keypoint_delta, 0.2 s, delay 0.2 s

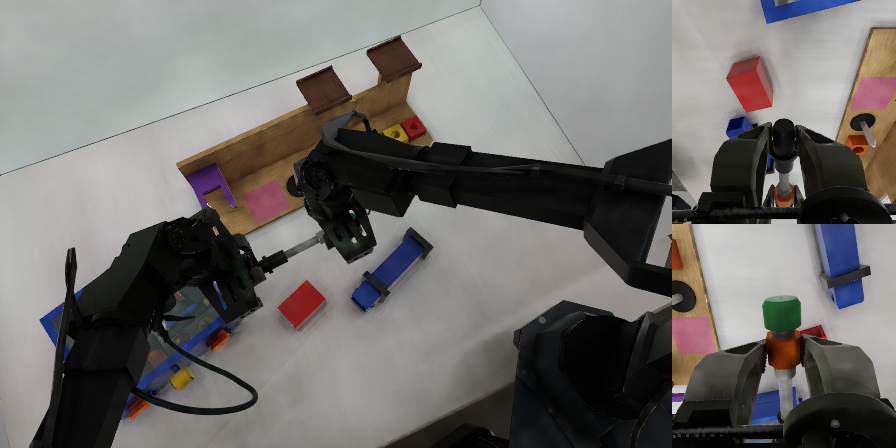R -11 603 216, -2 100 -1, 44 0 -90, 26. L -122 602 156, 26 95 14, -47 0 88, 20. Camera 763, -1 94 35, 100 1 0

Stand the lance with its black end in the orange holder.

R500500500512500477489500523 L500500501488500519510500479
